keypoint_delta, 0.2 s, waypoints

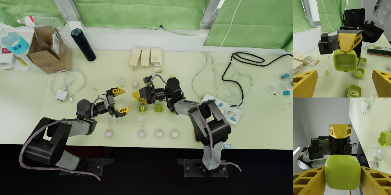R -56 745 256, -99 1 -13, 1 100 3, 44. L -110 739 240, 94 0 34, 34 2 -94, 78. Camera 903, -1 95 32, 100 1 0

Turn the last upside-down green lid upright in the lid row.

R487500496501512503501485499 L514505504501498493499503502
